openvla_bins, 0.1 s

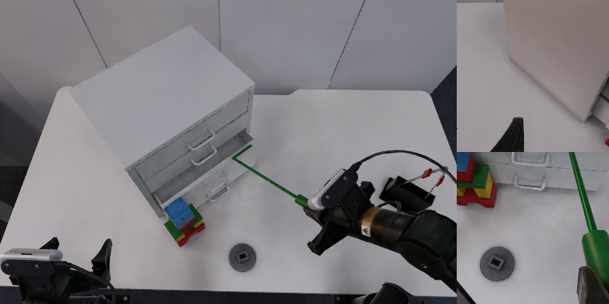R 169 109 599, -44 -3 90, 71 -62 33, 19. L -285 182 585, 4 -51 86, 100 2 -3, 99. Camera 892, -1 -48 -88

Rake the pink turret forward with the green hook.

123 127 130 127 129 125 0 128 128 128 128 128 128 255
